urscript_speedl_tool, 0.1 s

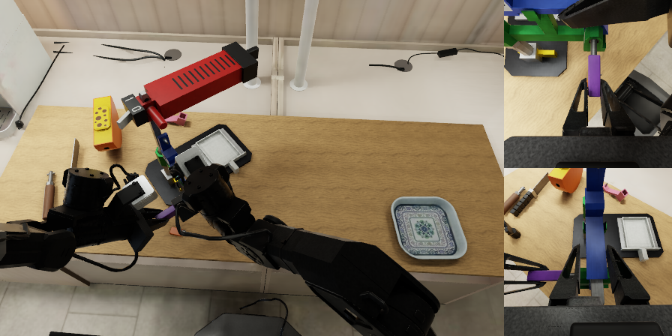R -129 587 335, -54 47 70, 80 2 60, 30. L -181 623 271, 53 72 44, 61 3 -79, 14. Camera 774, 0 85 53, 100 0 0

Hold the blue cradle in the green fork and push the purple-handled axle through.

speedl(in_tool([0.007, 0.011, 0.000, -0.04, 0.02, 0.01]), a=5) # right
rq_move(169) # right
speedl(in_tool([0.019, 0.003, 0.020, 0.00, 0.00, 0.00]), a=5) # left
rq_move(225) # left
